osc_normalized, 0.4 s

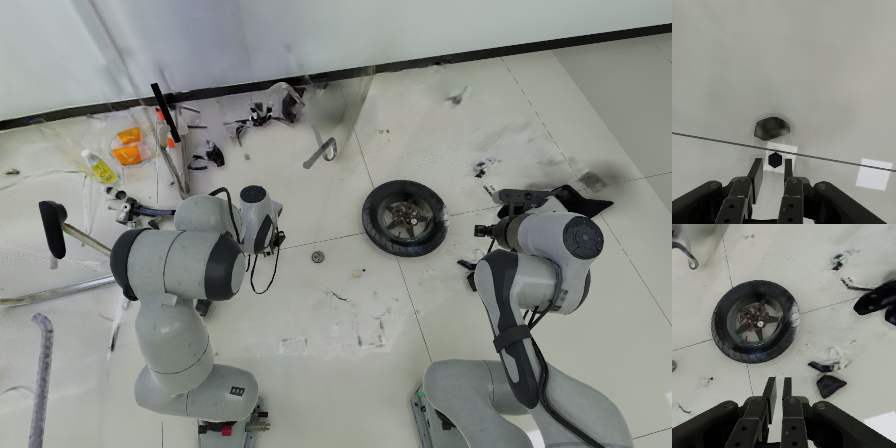R 353 -370 396, 49 1 -87, -4 -100 -3, 10. L 468 231 25, -1 0 -100, 38 -92 -1, 24. Camera -99 34 1256, 48 -3 -88, -1 -100 2

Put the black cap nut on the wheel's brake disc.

[0.000, 0.000, 0.000, 0.000, 0.000, 0.000, 0.77, 0.000, 0.003, -0.037, 0.000, 0.000, 0.000, 0.45]
